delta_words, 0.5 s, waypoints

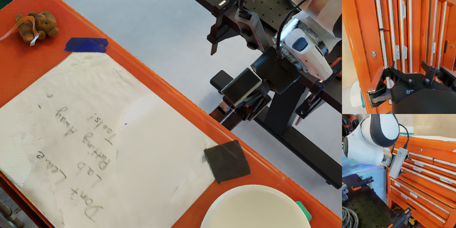R 78 717 354, -71 41 -57, 32 91 26, 88. Camera 874, 0 88 47, 100 0 0

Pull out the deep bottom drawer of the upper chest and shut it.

done
